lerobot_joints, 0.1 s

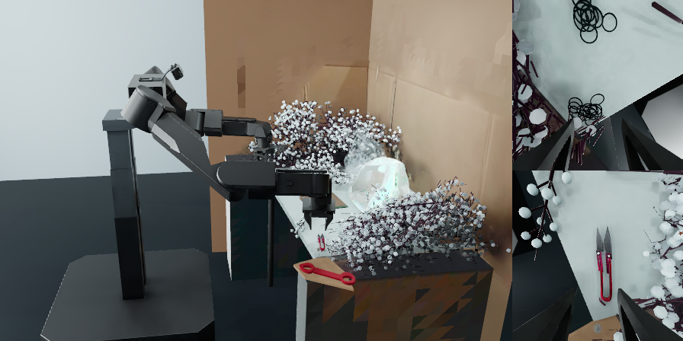R joints -55 34 32 -40 -26 82 58, 533 -348 65, 7 20 -98, 97 -26 2, 44. L joints 35 -42 -35 72 50 -21 -84, 468 359 31, 6 -4 -100, -52 -86 0, 48. Camera 138 -1757 787, 13 93 -34, 99 -13 0
{"right_j1.pos": -55.1, "right_j2.pos": 33.8, "right_j3.pos": 32.4, "right_j4.pos": -40.3, "right_j5.pos": -25.6, "right_j6.pos": 82.2, "right_j7.pos": 58.2, "right_grip.pos": 44, "left_j1.pos": 35.3, "left_j2.pos": -41.9, "left_j3.pos": -34.6, "left_j4.pos": 71.5, "left_j5.pos": 50.5, "left_j6.pos": -20.5, "left_j7.pos": -83.7, "left_grip.pos": 48}

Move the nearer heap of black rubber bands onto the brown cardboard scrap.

{"right_j1.pos": -60.2, "right_j2.pos": 31.4, "right_j3.pos": 39.6, "right_j4.pos": -34.0, "right_j5.pos": -7.5, "right_j6.pos": 84.2, "right_j7.pos": 36.9, "right_grip.pos": 43, "left_j1.pos": 38.1, "left_j2.pos": -44.0, "left_j3.pos": -41.3, "left_j4.pos": 70.5, "left_j5.pos": 53.4, "left_j6.pos": -18.3, "left_j7.pos": -80.9, "left_grip.pos": 48}
